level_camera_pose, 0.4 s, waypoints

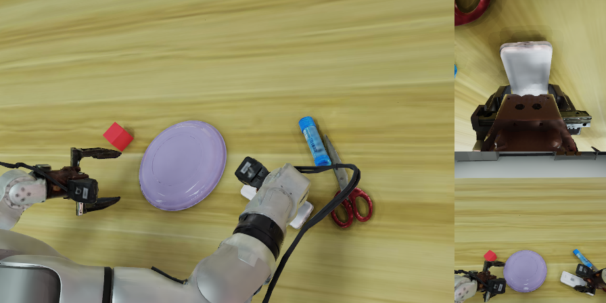R -228 712 311, -39 86 33, -67 -2 -74, 47. L -517 651 377, 52 77 36, 33 -57 75, 79. Camera 733, -35 81 47, 92 40 0
R443678328461586533433498426047 L371663344552577536533443575079

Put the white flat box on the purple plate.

R435666335461585536431499428002 L365664353553575539502454589079
